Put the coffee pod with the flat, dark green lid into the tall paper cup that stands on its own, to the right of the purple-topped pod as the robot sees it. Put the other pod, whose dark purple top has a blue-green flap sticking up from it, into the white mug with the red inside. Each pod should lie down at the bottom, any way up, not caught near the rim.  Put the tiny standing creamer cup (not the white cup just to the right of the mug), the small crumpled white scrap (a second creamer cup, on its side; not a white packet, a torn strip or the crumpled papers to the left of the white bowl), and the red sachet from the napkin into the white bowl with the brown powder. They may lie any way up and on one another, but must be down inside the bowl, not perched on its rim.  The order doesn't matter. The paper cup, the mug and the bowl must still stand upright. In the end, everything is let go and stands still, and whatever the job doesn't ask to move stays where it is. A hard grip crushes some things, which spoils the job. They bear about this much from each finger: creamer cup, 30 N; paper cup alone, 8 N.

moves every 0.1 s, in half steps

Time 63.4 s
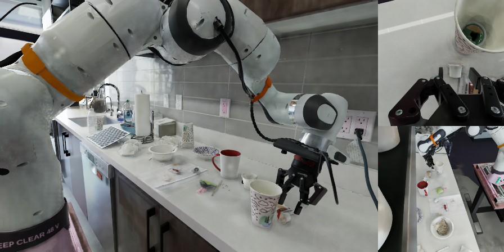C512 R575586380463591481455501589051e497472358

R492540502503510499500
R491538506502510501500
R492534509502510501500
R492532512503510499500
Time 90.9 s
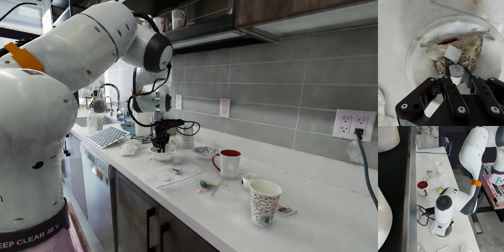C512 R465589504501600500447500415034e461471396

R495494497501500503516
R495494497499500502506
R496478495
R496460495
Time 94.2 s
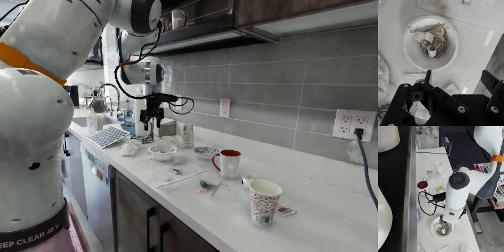C512 R455557495500600500447500415088e454450382

hold
hold
hold
hold
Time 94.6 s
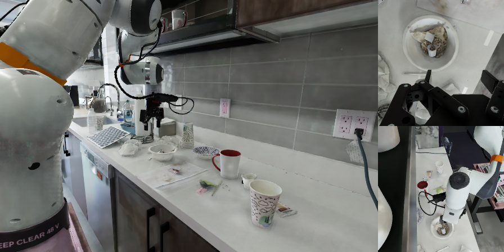C512 R455557495500600500446500416088e454450382

hold
hold
hold
hold
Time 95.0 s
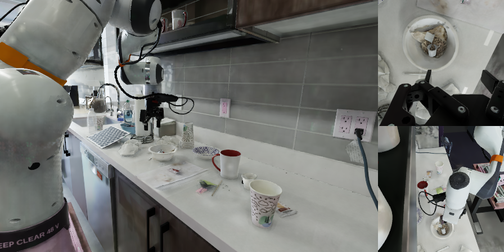C512 R455557495500600500446500416088e454450382

hold
hold
hold
hold
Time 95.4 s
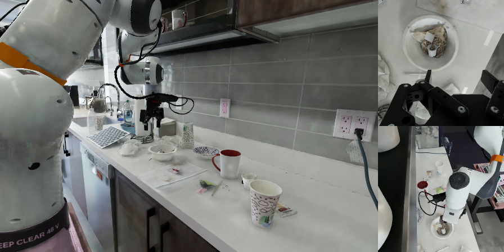C512 R455557495500600500446500416088e454450382

done
